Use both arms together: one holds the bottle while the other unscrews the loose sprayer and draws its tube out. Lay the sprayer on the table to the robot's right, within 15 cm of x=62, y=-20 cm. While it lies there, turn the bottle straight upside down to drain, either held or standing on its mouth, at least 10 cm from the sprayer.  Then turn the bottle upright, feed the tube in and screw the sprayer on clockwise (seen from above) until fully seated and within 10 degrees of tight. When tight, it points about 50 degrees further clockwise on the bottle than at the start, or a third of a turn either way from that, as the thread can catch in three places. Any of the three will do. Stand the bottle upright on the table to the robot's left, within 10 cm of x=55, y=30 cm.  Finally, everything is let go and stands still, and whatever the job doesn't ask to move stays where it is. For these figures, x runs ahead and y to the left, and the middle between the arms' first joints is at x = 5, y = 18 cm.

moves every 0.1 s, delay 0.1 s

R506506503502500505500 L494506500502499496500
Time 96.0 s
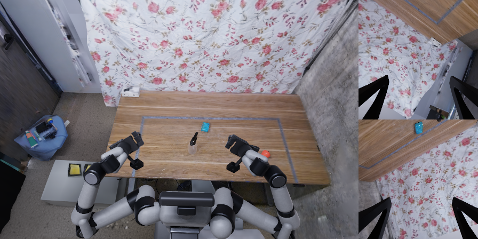C557 R566710355498562578412462529090e605742266 L443707356506562579416545471089e402743269

R512513505503500509500 L488514501504498492500
R526528511506499521500 L475531502508498481500
R532541515508498529500e471552471 L467545504510499473500
R536549516505498535500e469551477 L462557505508500467500e548562469
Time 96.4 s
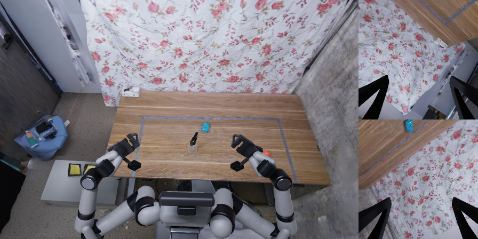C557 R576720359482553583426438524090e600751260 L436716358520549585429567478089e409754262

R530544515506495535500 L468558506507504467500e544554485
R523541515503493535500 L480556510505509467500
R520545516499492536500 L486555512502513469500
R509546515494490534500e498514511 L496559516495516471500
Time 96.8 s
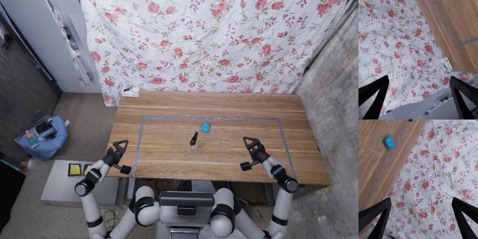C557 R586742367449531580470406517090e593765257 L428744363555528579469594488089e419770258

R502545515491489533500e502511516 L507558518490519474500e488504522
R492537515489489531500 L522552522485521479500e477495529
R486536515487489530500 L528547524482521481500
R475535514483489529500 L535542524479521485500
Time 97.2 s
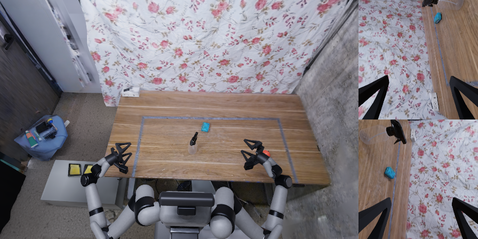C557 R582761373427516567511406534090e596766262 L437766371582522553494595470089e412767269

R472534513480490527500 L538542524476519486500
R466531513478492526500 L542534525474517488500
R463531513476493525500e506498515 L544531527473516489500
R456529511474495524500e502501511 L545526528472515491500
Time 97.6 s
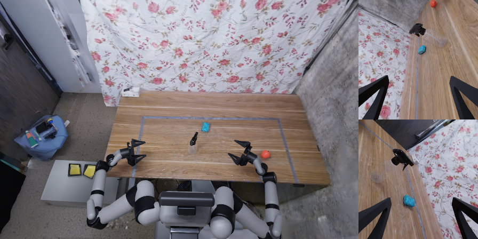C557 R571775377418505557536428559090e599764266 L453781378595520526500580440089e406760286

R452527510473496522500 L547523530471514491500
R447522509473499521500 L552517531472511490500
R447521510472502521500 L555516531471509490500
R452516508476503517500 L559518526469509490500
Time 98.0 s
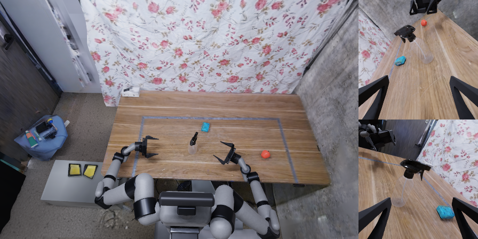C557 R547789381416501554553478582090e599765270 L474794389599514501495541409089e415762307

R459513508479504514500 L559519524469508490500
R472505507487504510500 L552514520474506491500
R481500505492503507500 L545510517478505493500
R493498504497502503500 L532505511485504495500
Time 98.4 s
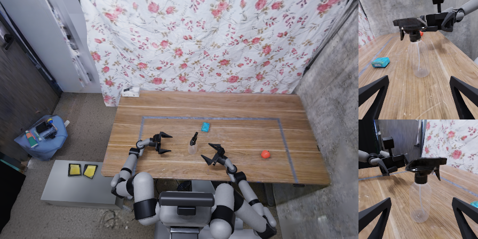C557 R537793383418501558558499582090e597767271 L491801397600503492492507401089e426766318

R497496502 L524502507490503497500
R499497501 L514501502494502498500
R499497501 L508501499497502499500
R499497501 L505501497
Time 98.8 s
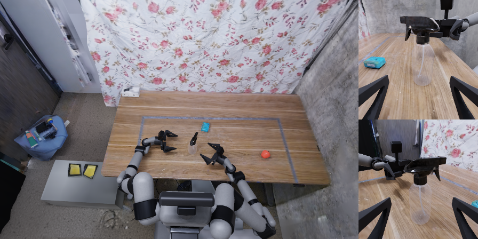C557 R537792383418501558558500582090e597768272 L494801399600501491491501400089e431767321

R499497501 L505500498
R499498501 L505500498
L505500498
L504501498
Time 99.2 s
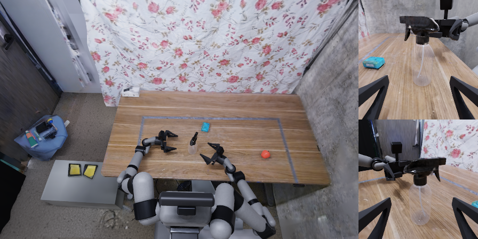C557 R537792383419501558558500581090e597768272 L495801398600500490490501400089e431767321

L502501499
hold
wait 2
L509505498
L518509497500501500500
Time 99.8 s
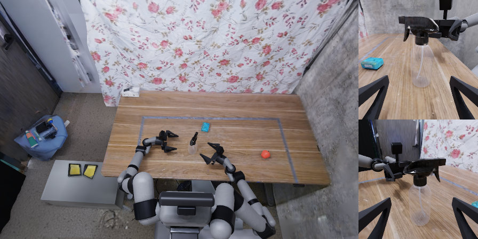C557 R537792383419501558558500581090e597768272 L496801398599500490490500401089e433768322

L538515494500502500500
L551519494501502500500
L554513493
L548506494
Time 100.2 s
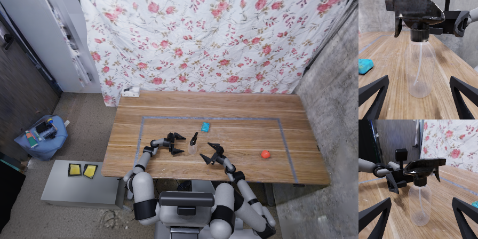C557 R537792383419501558558500581090e597768272 L516808395599501486486500401089e440771324

L532501497
L521499498
R493503503500501500460 L511499500500499499460
R486505507500503500460 L505500500500500499460
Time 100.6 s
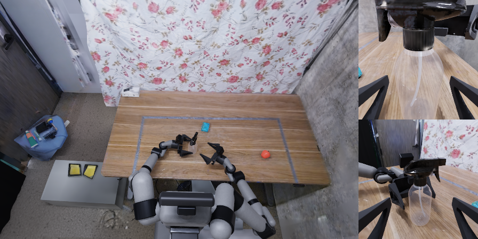C557 R536792384419500558558500581076e596769273 L523808394599500486486500401075e444772324

R478506514500503500473 L501501500500499500460
R474504520500502499494 L499502500500499500460
R480501519 L498502500500499500460
R489499515 L498502500500499500460
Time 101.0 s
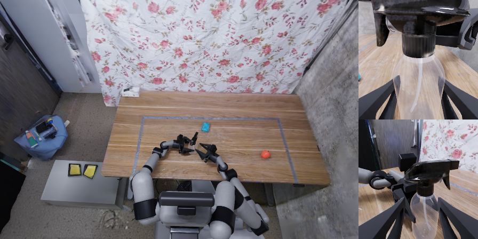C557 R525793389420499560560500580048e592773277 L524807394599500486486501401055e445772324

R497501507 L499502500500499500460
R500504502 L499502500e498497502
R502504501 L499502500e498497502
R502504500 L499502500
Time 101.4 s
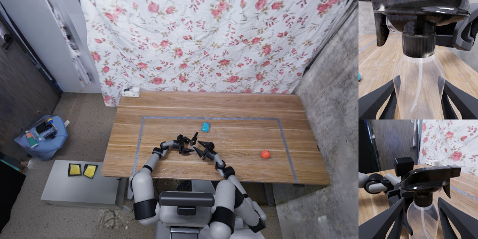C557 R524792391420499560560499580048e590775279 L524807394599499486486501401054e445772324

R501504500 L498501501
R501504500
R501504500
R501502500 L498501500
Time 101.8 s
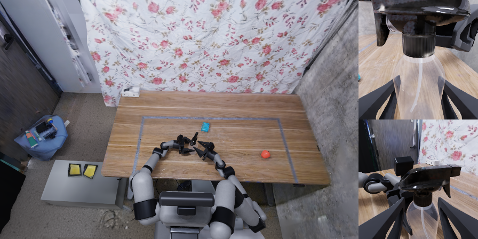C557 R524793391420500560560499580048e590775279 L524807394599499486486501401054e445772324

L499501500
hold
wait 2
R495501504
R489503509500499500500
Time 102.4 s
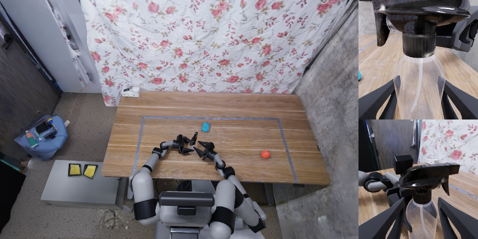C557 R524793391420500561561499580048e589775280 L523807394599499487487501401054e444772324

R487502511
R488499511501498501500
R492498506
R496499501
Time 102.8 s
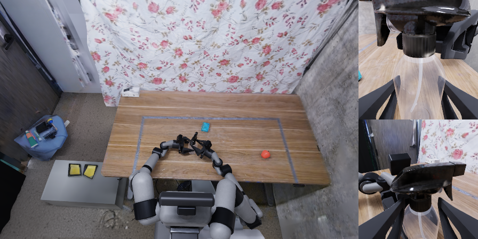C557 R520795395420500560560500580048e587777283 L523807394599499487487501401054e444772324

R498498499
R498499499
R498498499500499500460
R498499499500499500460
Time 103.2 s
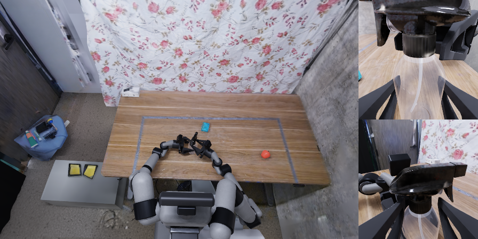C557 R520794395420500560560500580035e587777283 L523807394599499487487501401054e444772324

R499499500500499500466
R500500500500500500470
R500500500500500500470
R500500500500500500470
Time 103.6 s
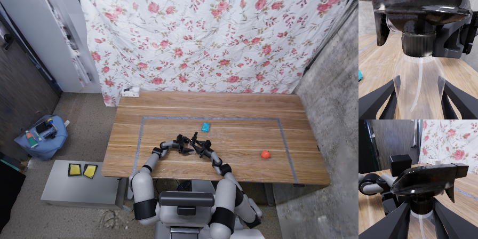C557 R520794395420500559559500580031e587777284 L523807394599499487487500401054e444772324

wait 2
R500500499500495500490
R499500499500490500490
R499500499500482500490
R499499499500476500490
R499498499500473500490
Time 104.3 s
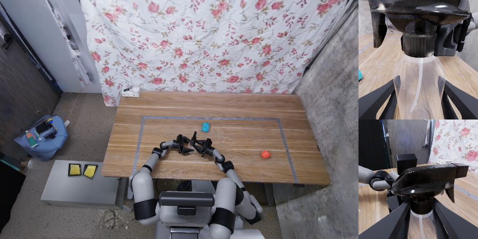C557 R520794395408500539539499592031e587775291 L523807394599499487487501401054e444772324

R499496499500474500490
R499489500500477500490
R499484500500479501490
R499465500501488501490
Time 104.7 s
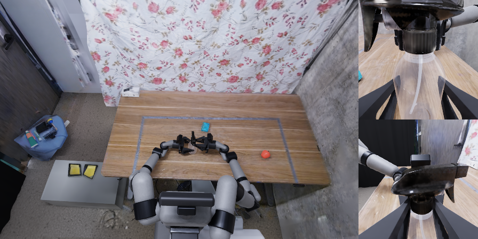C557 R520792394400501506506500600031e588771302 L523807394599499487487501401055e444772324

R498450500501496501490
R501442497e519486493
R505441496e519485493
R504448492
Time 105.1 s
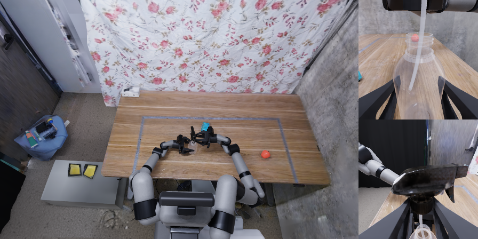C557 R520770394400500503503499600031e592765304 L524807394599499487487501401055e444772324

R502459489
R502472494
R502481499
R501492500
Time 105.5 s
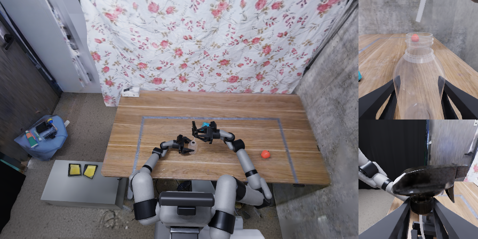C557 R520758391400500502502500600031e597760302 L524807394599499487487501401055e444772324

R500496501
R500496501
R500496501
R500497501
R500497501
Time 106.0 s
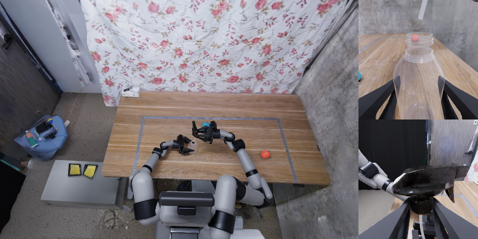C557 R520757390400500503503500600031e597760302 L524807394599499487487501401055e444772324

R501498501
R501498501
hold
hold
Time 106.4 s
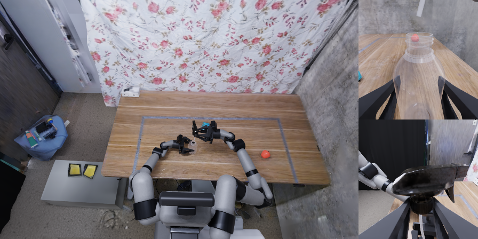C557 R520757391400501503503500600031e598758304 L524807394599499487487501401055e444772324

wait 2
R506501506500501496490
R512503513500502492490
R526506528500503482490
R539511540499504475490
R548518537500504470490
